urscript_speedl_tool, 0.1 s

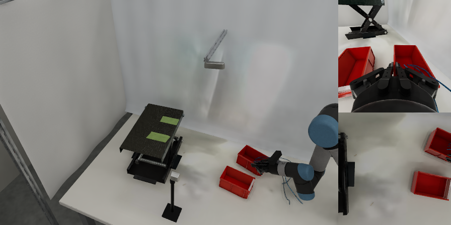R 474 1135 938, -60 53 60, 69 -3 72, 6. Camera 1218, 0 63 78, 100 1 0

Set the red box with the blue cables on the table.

speedl(in_tool([-0.007, -0.001, 0.006, 0.00, 0.00, 0.00]), a=5)
rq_move(255)
